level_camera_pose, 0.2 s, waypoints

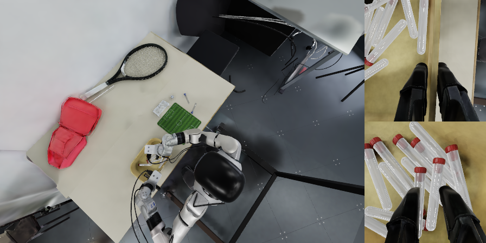R -154 845 25, -44 90 1, 4 1 100, 22. L -140 830 -103, 24 83 50, 83 9 -54, 5. Camera 880, 0 97 24, 100 0 0
R462711256456590501504501600022 L465708224524583550583509446005

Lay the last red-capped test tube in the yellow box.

R462712256457590502503500600023 L465708224524583550583509446000
